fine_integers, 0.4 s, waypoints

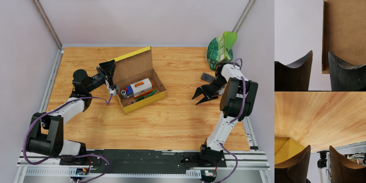R 298 -297 64, -18 38 -91, -91 -41 1, 38. L 395 142 253, 60 -80 1, -6 -5 -100, 29. Camera -162 10 956, 50 2 -87, 1 -100 -1
29831,-29670,6357,-24042,15606,5318,3824,39523,14234,25305,-6940,18435,-19046,2907

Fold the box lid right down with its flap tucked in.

29846,-29674,6352,-24040,15611,5308,3750,39562,14276,24526,-7356,18767,-19018,2998
